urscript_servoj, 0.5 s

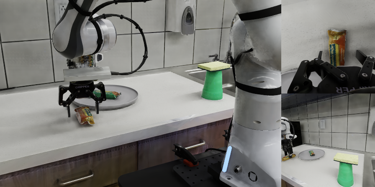R joints 68 22 -31 -131 22 148 24, 433 306 18, 0 0 -100, 13 99 0, 88. Camera -455 546 402, 84 -43 -32, -45 -89 0
servoj([1.1807, 0.3841, -0.5397, -2.2843, 0.3853, 2.5875, 0.4275])
rq_move(0)

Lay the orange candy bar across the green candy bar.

servoj([1.1830, 0.3798, -0.5428, -2.2908, 0.3736, 2.5875, 0.4344])
